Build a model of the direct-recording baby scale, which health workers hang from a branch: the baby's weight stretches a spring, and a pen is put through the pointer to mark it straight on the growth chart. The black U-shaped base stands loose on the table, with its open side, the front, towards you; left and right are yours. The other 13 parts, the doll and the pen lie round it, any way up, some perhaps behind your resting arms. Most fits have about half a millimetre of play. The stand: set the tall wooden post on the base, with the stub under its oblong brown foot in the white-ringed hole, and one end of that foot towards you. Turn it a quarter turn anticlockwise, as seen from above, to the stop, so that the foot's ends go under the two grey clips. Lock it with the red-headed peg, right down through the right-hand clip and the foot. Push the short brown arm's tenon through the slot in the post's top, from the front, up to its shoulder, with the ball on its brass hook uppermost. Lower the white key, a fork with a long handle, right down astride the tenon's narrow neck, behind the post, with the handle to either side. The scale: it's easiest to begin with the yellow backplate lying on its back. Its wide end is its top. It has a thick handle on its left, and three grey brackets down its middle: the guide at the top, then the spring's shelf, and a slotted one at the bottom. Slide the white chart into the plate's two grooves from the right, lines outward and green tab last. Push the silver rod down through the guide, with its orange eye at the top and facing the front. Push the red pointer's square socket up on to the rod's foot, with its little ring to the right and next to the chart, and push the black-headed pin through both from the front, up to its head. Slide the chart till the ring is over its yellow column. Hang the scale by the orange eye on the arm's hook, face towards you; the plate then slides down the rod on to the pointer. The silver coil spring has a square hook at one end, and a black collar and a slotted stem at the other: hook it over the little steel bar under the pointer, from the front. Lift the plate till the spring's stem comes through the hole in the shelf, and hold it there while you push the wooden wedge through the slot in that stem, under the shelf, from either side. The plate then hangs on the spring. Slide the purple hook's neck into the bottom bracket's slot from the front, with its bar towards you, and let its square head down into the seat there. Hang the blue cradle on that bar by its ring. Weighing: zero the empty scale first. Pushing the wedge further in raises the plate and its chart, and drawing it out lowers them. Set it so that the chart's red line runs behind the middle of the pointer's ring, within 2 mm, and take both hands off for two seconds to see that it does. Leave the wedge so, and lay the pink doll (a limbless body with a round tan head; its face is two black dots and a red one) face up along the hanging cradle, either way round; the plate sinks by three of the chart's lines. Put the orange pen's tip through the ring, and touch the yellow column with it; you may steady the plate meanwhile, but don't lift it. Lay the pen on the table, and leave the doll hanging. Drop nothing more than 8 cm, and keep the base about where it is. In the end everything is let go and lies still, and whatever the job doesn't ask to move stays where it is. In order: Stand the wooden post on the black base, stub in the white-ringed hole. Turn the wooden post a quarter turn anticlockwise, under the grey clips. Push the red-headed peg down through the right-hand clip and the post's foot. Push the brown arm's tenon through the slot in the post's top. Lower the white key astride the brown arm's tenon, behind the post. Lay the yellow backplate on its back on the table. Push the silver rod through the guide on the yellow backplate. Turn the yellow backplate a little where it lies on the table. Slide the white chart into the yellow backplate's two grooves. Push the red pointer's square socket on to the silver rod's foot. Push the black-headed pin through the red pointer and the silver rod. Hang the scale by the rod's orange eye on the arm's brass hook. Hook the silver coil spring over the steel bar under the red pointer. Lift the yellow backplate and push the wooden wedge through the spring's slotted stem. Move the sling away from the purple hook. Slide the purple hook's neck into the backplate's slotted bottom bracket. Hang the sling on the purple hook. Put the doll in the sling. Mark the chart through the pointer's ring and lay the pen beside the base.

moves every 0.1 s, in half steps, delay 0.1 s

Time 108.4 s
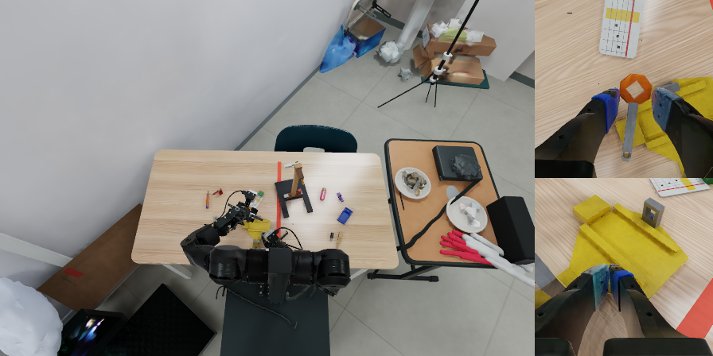C562 R490827347438542567573498569000e553769287 L483816377513588546597499475026e441756315

R508522494 L537520572500440500490
R506514498 L527532563502450500490e607528527
R506514498 L508540542500466502490e585520510
R506514496 L503540522498478500490
